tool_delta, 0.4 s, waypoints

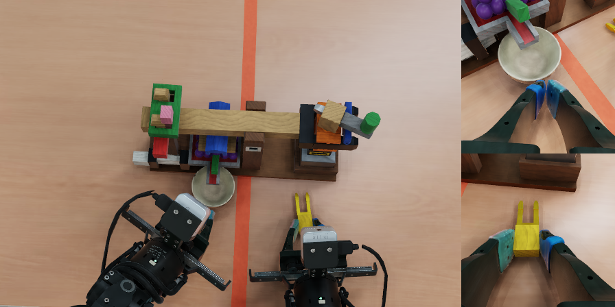R 105 901 165, -5 46 89, 100 0 5, 19. L -34 881 177, 49 57 66, 80 -1 -59, 0. Camera 914, 0 96 29, 100 0 0

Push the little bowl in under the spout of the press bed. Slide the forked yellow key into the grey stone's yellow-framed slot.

R510499494500500500481 L500499500500500500500
